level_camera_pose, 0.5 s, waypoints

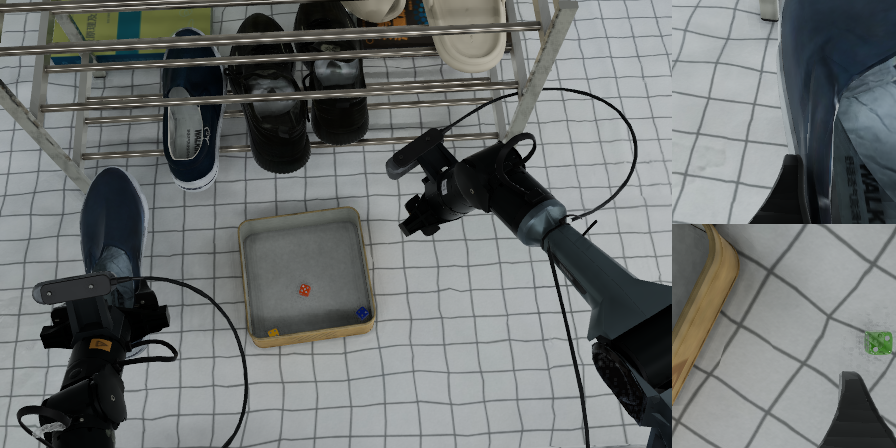R 132 934 387, -18 96 21, 79 2 61, 44. L -279 869 243, -14 67 73, 98 1 18, 70. Camera 1013, 0 93 36, 100 0 0
R533733347482596521579502561044 L430717311486567573598501518070

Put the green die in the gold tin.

R534735346484597520580501560045 L430717311486567573598501518052
